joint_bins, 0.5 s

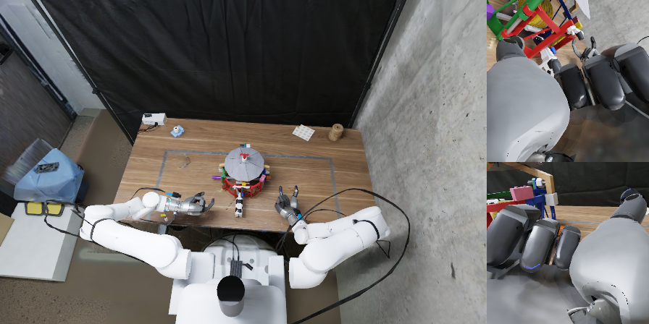R joints 33 -62 -157 -121 -159 14 55, 483 -224 122, 88 12 45, -24 -72 65, 83, tips -84 -117 230, -81 -216 229, -31 -138 134, -12 -143 127, 7 -146 125. L joints -47 77 160 -99 131 49 40, 399 189 148, 85 -50 -17, -51 -86 0, 50, tips -57 142 221, -56 202 222, -18 147 127, 0 153 117, 17 159 112. Camera -125 -11 1378, 51 2 -86, 5 -100 1

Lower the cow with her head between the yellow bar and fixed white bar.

done
